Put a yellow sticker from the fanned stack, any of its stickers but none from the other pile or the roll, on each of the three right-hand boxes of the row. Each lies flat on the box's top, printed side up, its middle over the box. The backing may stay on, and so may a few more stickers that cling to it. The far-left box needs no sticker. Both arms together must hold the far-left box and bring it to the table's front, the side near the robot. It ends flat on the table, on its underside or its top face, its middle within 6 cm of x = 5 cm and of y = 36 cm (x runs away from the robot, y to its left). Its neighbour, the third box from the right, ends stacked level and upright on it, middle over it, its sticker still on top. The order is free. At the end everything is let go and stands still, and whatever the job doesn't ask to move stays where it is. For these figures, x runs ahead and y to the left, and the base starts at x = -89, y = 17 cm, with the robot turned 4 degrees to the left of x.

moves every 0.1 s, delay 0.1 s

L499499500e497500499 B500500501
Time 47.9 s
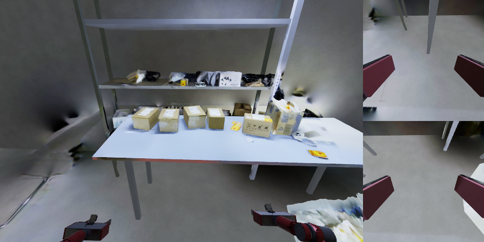C526 R605702385500570572600502499092e609661254 L394707376500567575600502498091e386663243 E500526

R499502499 L498497501502502499500e490499498
R499501499 L493495501504504499500e479497495
L488492500505505499500e468494493
L485489498505507500500e459491491
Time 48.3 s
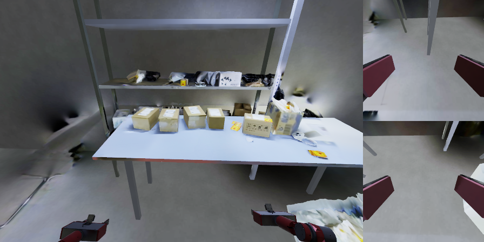C526 R605702385500570572600502498092e609661254 L391706377502565576600503495091e382663242 E500526

L484485497506508499500e452487490
L483482496507510498500e444481489
L484479494507511498500e439474490
L486474491507512498500e436467491
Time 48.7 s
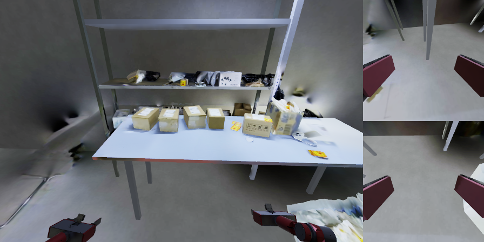C526 R605702385500570572600502498092e609661254 L384700376512557581599503483091e362657238 E500526

L489471488506514497500e435460494
L492467486505514496500e435452498
L495464485505514495500e438445502
L499463484504514494500e442438507
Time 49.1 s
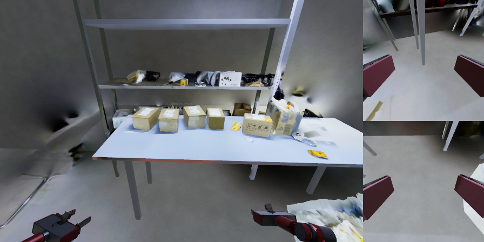C526 R605702385500570572600502499092e609661254 L378685371533547582592502462091e331637236 E500526

L502462482502513493500e448433513
L504460483501513493500e454429519
L507460484500513493500e462426525
L509460486498510491500e470425531
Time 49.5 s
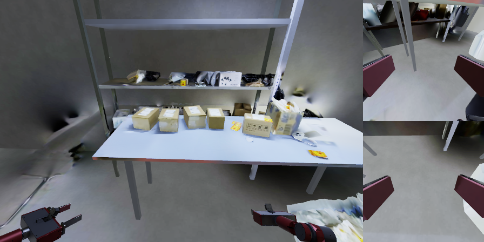C526 R605702385500570572600502499092e609661254 L379667364554539575582495444091e310609242 E500526

L511463487497509492500e480428533
L512465490496508492500e488432536
L512467493497506493500e496436538
L513471496497504494500e502442538
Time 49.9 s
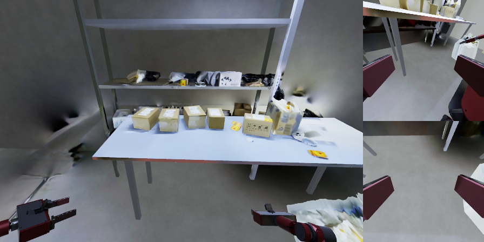C526 R605702385500570572600502499092e609661254 L384651359568534566573484433091e303579256 E500526

L513476497496503494500e508448538
L511471503498502494500e512452536
R500503500e500495499 L511486500496502496500e515464533
Re500491499 L509490500496501496500e513471528
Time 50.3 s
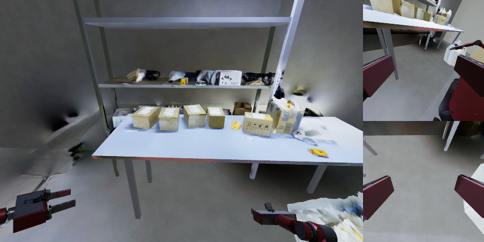C526 R608701386499570572600502499092e613661255 L393637358573531561568476431091e310555270 E500526

R500495500 L508489501497500497500e512475523
L505493501e510483516
L503496501e506490509
L501498501e502497503
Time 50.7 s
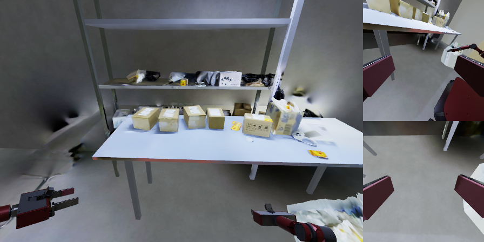C526 R605702385500570572600502499092e609661254 L393636359575530559566472431091e310548280 E500526

hold
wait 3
L500498502500501500500e502497503
L501492508502505503500e507488509
L504485514504509507500e514477517
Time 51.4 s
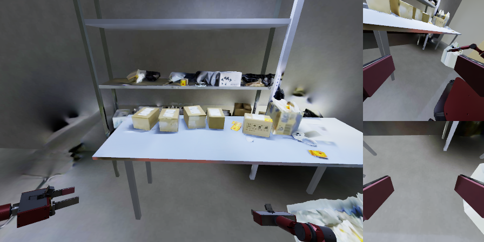C526 R604702385500570572600502499092e609661254 L393635360575531558565473430091e312546282 E500526

L509479520505514511500e523467524
L516474525505518515500e532460529
L524471527506521518500e541456533
L532470527505523520500e551455535
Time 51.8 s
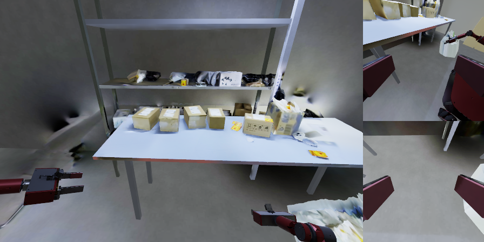C526 R604702385500570572600502499092e609661254 L398625369580541543551489415091e324532292 E500526

L541471525504524523500e560456535
L548473524505524525500e568458533
L554476521505523526500e574464529
L559479518504521527500e578470525
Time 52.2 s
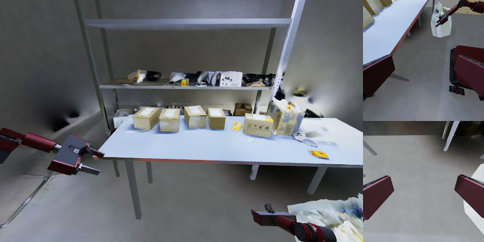C526 R605702385500570572600502498092e609661254 L416613381572566520519508402091e350514306 E500526

L561483515505519526500e577477520
L562487511506517524500e576484515
L559490508506514521500e570489509
L555491505506511518500e561494505
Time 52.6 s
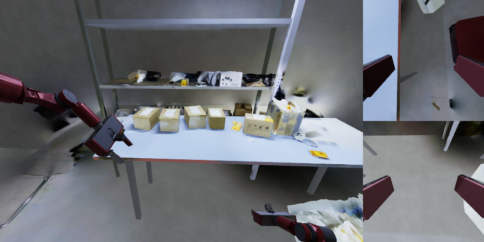C526 R605702385500570571600502498092e609661254 L442605387547588510489517402091e381505313 E500526

L547494502506508514500e549497502
L536496500505506509500e536499500
L521498499502503505500e521500500
L507500499e508500500
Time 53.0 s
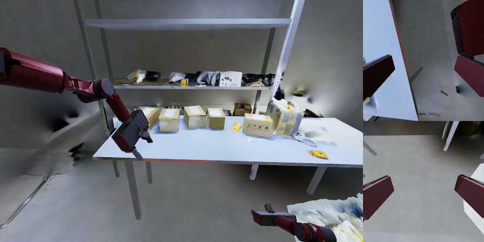C526 R605702385500570571600502498092e609661254 L461603387531594513474522406091e401504314 E500526

hold
hold
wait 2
R504498499e503500497
R517496495503502500500e513499489
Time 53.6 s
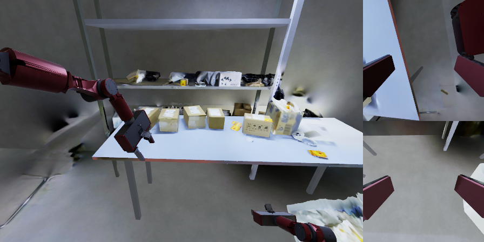C526 R605702385500570572600502499092e610661253 L462603387530594513474521406091e402504314 E500526

R533492489507504501500e526498477
R547486483509505501500e539495467
R555478477511505501500e549490459
R558469472513504501500e557482451
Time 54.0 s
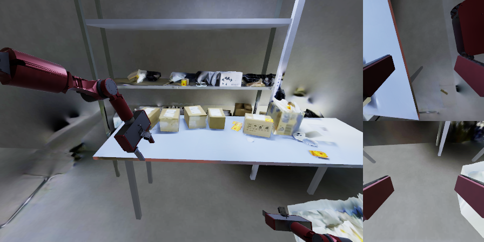C526 R620697379503561579600504493092e622659242 L462603387530594513474521406091e402504314 E500526

R556459466515503502500e564472446
R548450462515500503500e567459443
R535442459514497505500e569446446
R519435458513494508500e568433451
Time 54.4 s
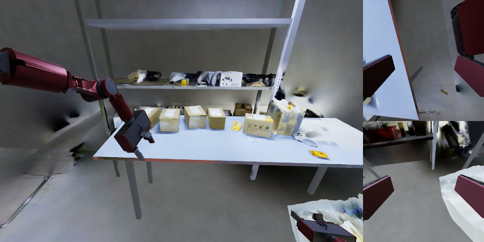C526 R641677365503541591599511492092e649645220 L462603387530594513474521406091e402504314 E500526

R503433458512491510500e563423459
R489434458509490512500e558414471
R476438460505489515500e552407484
R466444463501487516500e544406499
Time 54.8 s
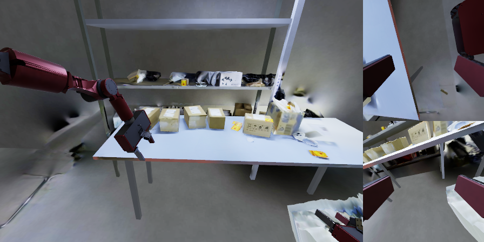C526 R640648347484524596595531508092e674612204 L462603387530594513474521406091e403504314 E500526

R462451465498487517500e536408512
R462457469495490519500e529413523 Le501502498
R464465474493492519500e520425530 Le501505498
R467476478492494518500e512438534 L500504501
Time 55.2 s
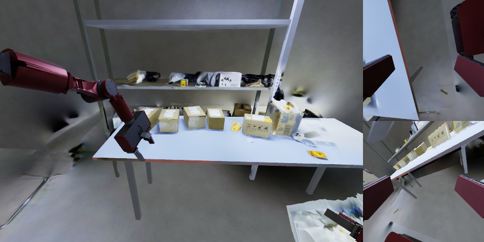C526 R626627335461519590580556522092e693575211 L464604387530594513475521405091e406503314 E500526

R473482482492496515500e507448534
R478486487492497512500e503458533
R484494490493498508500e501471525
R491497494496499504500e500485514
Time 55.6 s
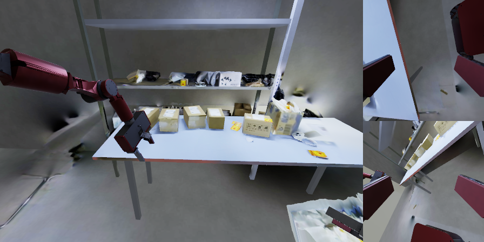C526 R612619326453519586565574519092e692555221 L461604387530594512474521406091e402504315 E500526

R497499498e500495505
hold
hold
hold
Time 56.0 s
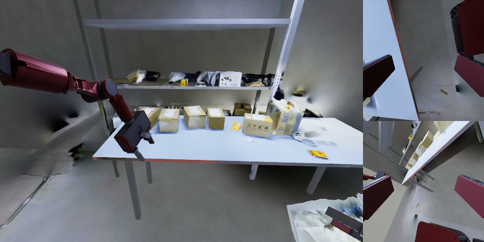C526 R610618325452520585563576517092e692551225 L461604387530594512474521406091e402504315 E500526

hold
R501500501501499500500e500499502
R502499505501498499500e500494507
R503497510502496496500e499487514
R503493514504494494500e498480521
R502490518505492493500e495474528
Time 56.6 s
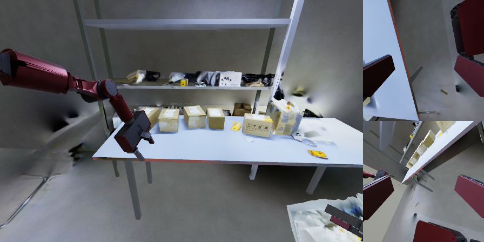C526 R611617328449520584564574521092e691547229 L461604387530594513474521406091e402504315 E500526

R500488522505490492500e492469534
R497486526505488490500e488464539
R492484528505485489500e482460544
R487482529504482488500e476457548
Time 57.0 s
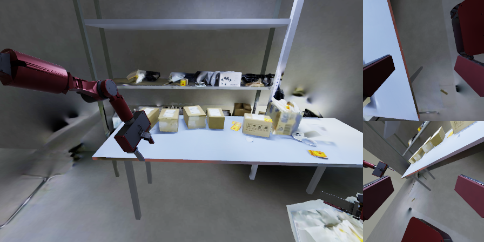C526 R611611338439521577568563537092e687533244 L461604387530594513474521406091e402504315 E500526

R481482530503480486500e469455551
R474483530503479485500e461456553
R468485529501478484500e453458554
R462489527499476482500e446461552
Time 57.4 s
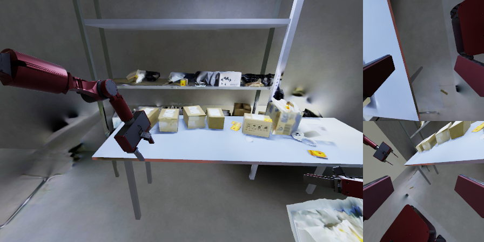C526 R604604349426530560566550556092e676517263 L461604387530594513474521406091e402504315 E500526

R458491526499476481500e438465550
R454495523497477479500e430467548
R450498522496479477500e424472543
R448499521497480476500e420478537
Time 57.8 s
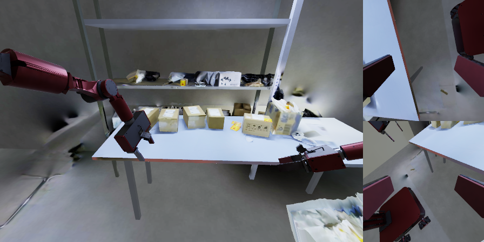C526 R584599362423557529554533577092e646500287 L461604387530594513474521406091e402504315 E500526

R447502518497482476500e418485531
R445504516498484475500e415491526
R442504515499486474500e415496519
R442505513501488475500e418502512
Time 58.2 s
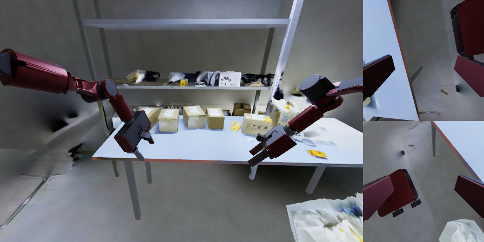C526 R561600370445583509543519588092e611493299 L461604387530594513474521406091e402504315 E500526

R441506511503490477500e420506506
R442505508504492479500e424510501
R443505505506493480500e430512496
R445505503507494483500e437514493
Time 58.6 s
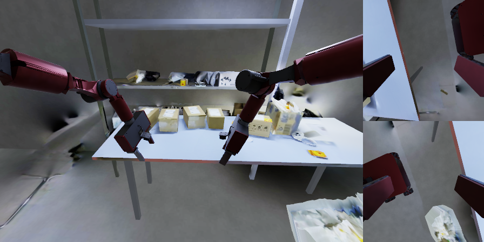C526 R537601375474596507535502594092e579496302 L461604387530594513474521406091e402504315 E500526

R448504500507495486500e445515490
R452504498507497488500e453515489
R459504497507498490500e461514489
R468503496506498493500e470511490
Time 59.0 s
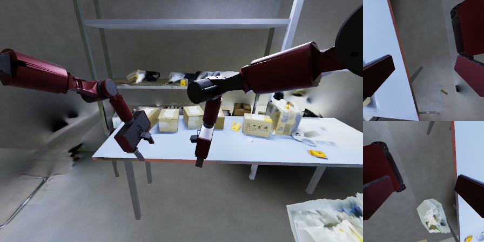C526 R516602375493598516528486595092e556501299 L461604387530594513474521406091e402504315 E500526

R477502497504498495500e479509492
R487501499502499497500e488506496
R495502499e495502498
hold
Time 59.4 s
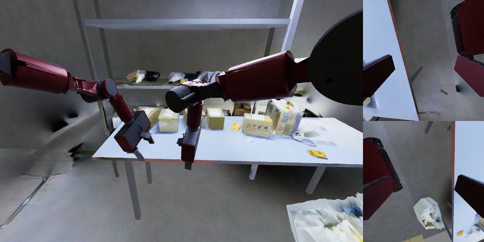C526 R507603374498598521525481595092e548505296 L461604387530594513474521406091e402504315 E500526

hold
hold
hold
B505502500
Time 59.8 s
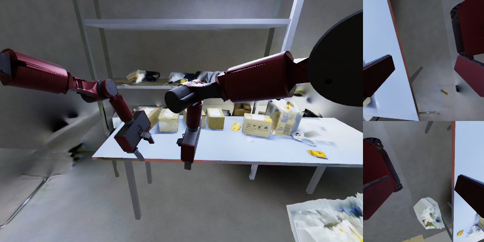C526 R507603374498598521525480595092e548505296 L461604387530594513474521406091e402504315 E500526

B509504500
B514506500
B517507500
B518508500
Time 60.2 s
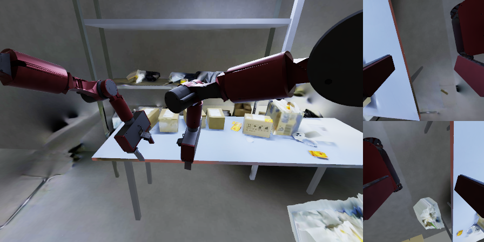C525 R511599375499598521525480595092e552501297 L465600388530594513474521406091e406500315 E500526

B518508500
B517508500
B517508500
B517508500
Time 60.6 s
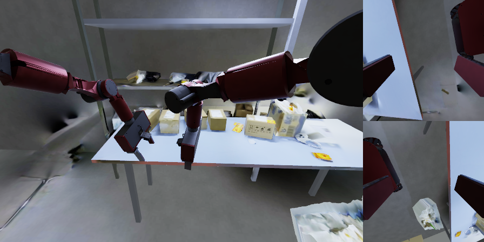C526 R510605376498598521524480595092e552506298 L465606388530594513475521405091e406506315 E500526

B518508499
B518509500
B518509500
B518509500
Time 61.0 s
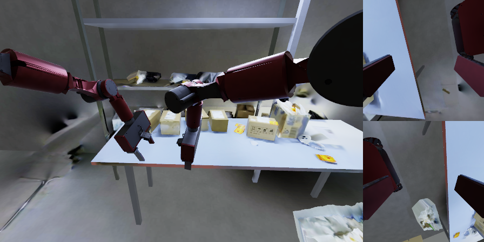C526 R509603374498598521524480595092e551505296 L463604387530594513475521405091e405504313 E500526

B518508499
B518508499
B518508500
B517508500
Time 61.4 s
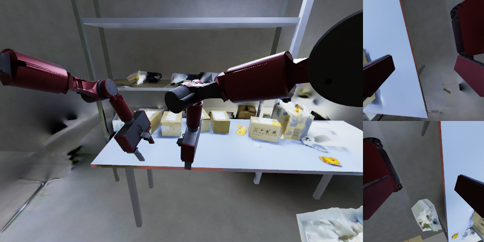C527 R509606373499598521525480595092e550508295 L463607386530594513474521406091e405507313 E500526

B517508500
B517508500
B518508500
B518509500
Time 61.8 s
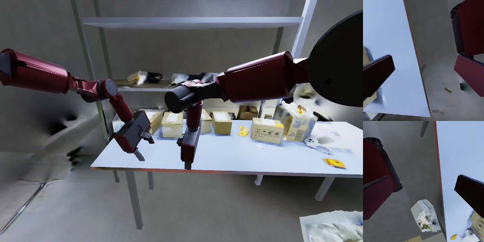C526 R508600375499598521524480595092e550502297 L463601388530594513475521406091e404501315 E500526

B518509499
B518509499
B518508500
B518508500
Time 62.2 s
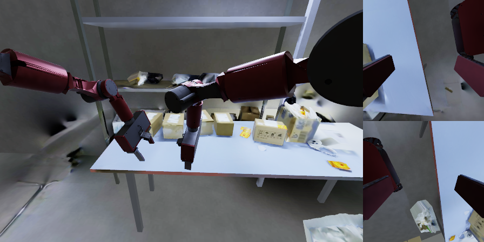C527 R509608372498598521524480595092e551509294 L464609384530594513475521405091e406509311 E500526

B517508500
B517508500
B517508500
B518508500
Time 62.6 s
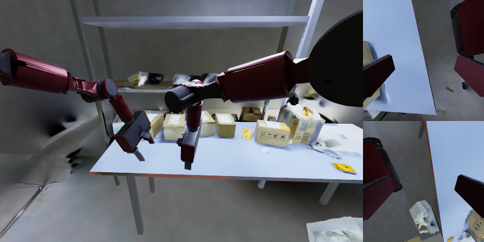C526 R514605373499598521526480595092e555506295 L469605386530594512474521406091e409506314 E500526

B518508500
B518509499
B518509499
B518509500
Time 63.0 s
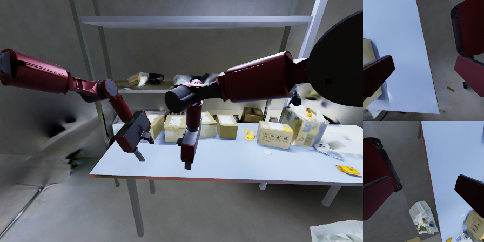C525 R508598375499598521525480595092e550499297 L463599388530594513475521406091e404499315 E500526

B518508500
B517508500
B517508500
B517508500
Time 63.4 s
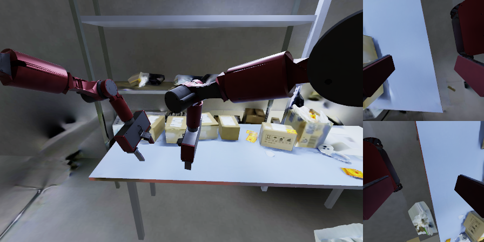C526 R511601371499598521525480595092e552502294 L465601384530594513475521406091e407502311 E500526

B518508500
B518508499
B518509500
B518509500
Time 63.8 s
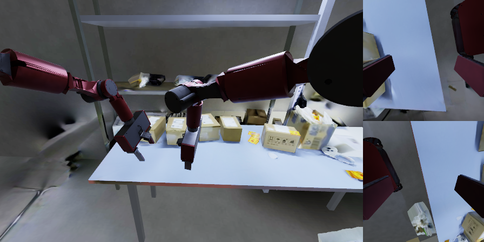C526 R509602376499598521525480595092e551503298 L464602389530594513475521406091e405503316 E500526

B518509500
B518508500
B517508500
B517508500
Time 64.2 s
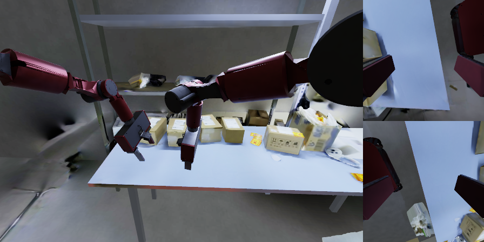C526 R509604373499598521525480595092e550505295 L463605386530594513474521406091e405505313 E500526

B517508499
B518508499
B518508500
B518508500
